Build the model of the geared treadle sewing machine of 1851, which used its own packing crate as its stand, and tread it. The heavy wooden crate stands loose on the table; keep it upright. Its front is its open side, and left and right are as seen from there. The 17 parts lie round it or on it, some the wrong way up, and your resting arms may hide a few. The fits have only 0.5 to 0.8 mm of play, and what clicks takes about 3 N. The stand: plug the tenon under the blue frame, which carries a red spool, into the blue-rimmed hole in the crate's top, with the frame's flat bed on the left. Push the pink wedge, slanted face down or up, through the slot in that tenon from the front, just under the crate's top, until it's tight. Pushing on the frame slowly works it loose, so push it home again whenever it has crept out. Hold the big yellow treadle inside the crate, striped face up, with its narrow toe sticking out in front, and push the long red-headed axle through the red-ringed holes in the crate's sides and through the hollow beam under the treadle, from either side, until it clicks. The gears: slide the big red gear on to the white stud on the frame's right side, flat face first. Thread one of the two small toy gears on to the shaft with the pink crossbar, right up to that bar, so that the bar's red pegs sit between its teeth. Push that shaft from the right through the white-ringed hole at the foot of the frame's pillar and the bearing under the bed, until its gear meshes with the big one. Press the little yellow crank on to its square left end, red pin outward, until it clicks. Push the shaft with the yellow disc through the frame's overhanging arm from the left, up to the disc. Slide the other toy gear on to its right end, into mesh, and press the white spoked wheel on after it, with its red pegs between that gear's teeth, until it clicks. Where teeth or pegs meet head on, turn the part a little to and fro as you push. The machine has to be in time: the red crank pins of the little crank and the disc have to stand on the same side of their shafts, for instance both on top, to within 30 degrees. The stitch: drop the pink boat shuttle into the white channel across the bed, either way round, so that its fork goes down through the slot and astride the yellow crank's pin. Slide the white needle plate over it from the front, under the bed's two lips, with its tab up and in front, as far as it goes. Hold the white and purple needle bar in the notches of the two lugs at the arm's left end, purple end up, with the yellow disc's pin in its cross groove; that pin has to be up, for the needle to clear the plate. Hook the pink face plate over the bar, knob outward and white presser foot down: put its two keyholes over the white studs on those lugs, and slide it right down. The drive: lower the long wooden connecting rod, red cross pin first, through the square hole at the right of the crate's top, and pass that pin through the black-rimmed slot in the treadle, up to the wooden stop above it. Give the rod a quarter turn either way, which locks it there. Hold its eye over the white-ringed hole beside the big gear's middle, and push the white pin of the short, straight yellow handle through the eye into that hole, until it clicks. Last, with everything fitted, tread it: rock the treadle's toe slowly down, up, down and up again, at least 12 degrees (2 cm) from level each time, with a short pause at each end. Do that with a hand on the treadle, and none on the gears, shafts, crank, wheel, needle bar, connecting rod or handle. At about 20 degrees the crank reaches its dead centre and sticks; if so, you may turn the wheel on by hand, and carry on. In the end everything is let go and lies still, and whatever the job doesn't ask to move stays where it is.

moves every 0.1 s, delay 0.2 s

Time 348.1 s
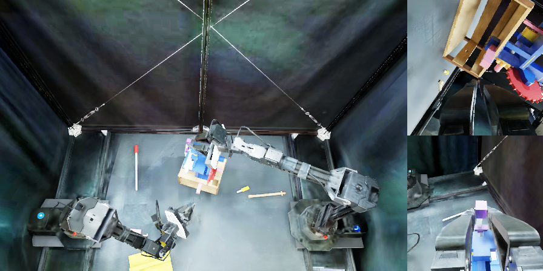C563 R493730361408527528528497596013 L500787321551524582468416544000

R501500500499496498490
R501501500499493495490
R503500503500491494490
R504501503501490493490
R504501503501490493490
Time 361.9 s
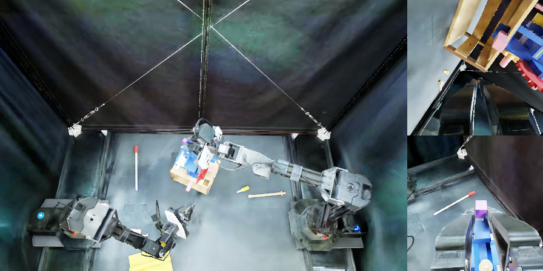C563 R491733362419542541544498590013 L500787321551524582468416544000

R499493499
R499493499
R499494499
R500494500
R500495500
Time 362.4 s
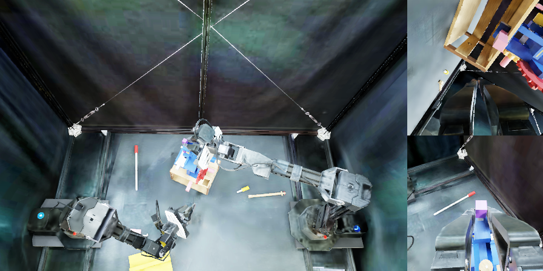C563 R490733362419542541544498590013 L500787321551524582468416544000

R500496500
R503505499
R503509499
R503508499
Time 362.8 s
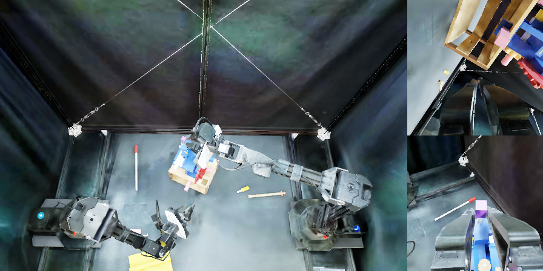C563 R489729362417538541543497590013 L500787321551524582468416544000

R503500499500500500490
R504493499501500502490
R505496499501500501490
R505501498500500500490
R505503498
R505505499
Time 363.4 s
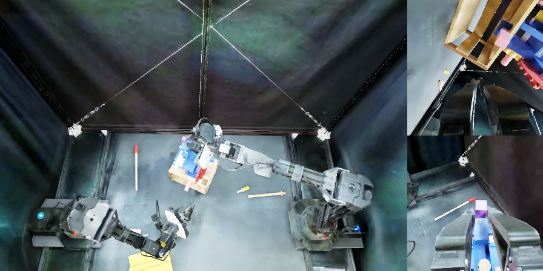C563 R490729362417538541543497590013 L500787321551524582468416544000

R504505499500500499490
R505507499
R505507499
R505508498
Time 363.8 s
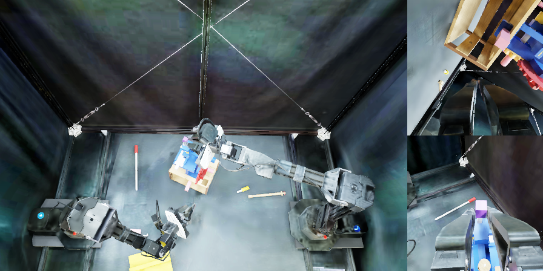C563 R491728361417537541543497590013 L500787321551524582468416544000

R503510499499500497490
R502512500498500496490
R501511501498501497490
R501512501498501497490
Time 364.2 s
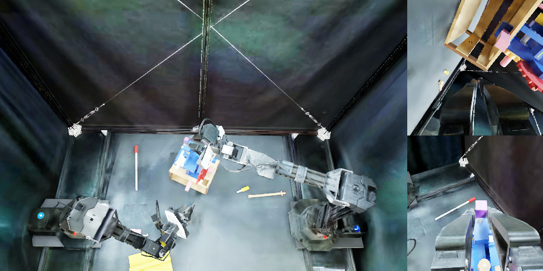C563 R492728361417537541543497590013 L500787321551524582468416544000

R500512500499500497490
R500511501499500497490
R500512501499500497490
R500511501499501497490
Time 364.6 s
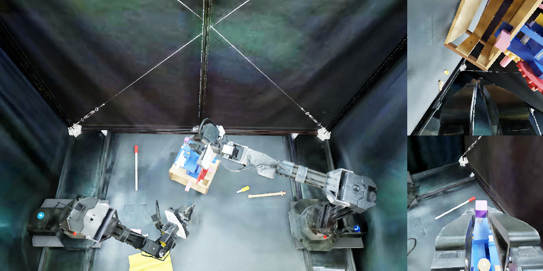C563 R492728361417537541543497590013 L500787321551524582468416544000

R500511501499501497490
R500511501
R500510501
R499509501
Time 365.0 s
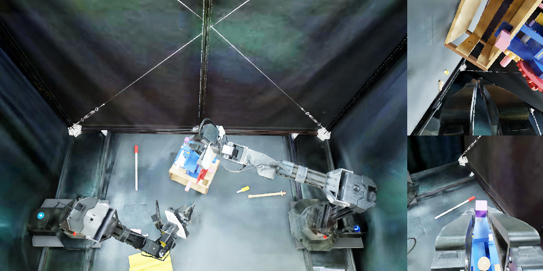C563 R492728361417538541544497590013 L500787321551524582468416544000

R500509501
R502506506
R505504511500502499490
R503509510499502498490
R502513510499502498490
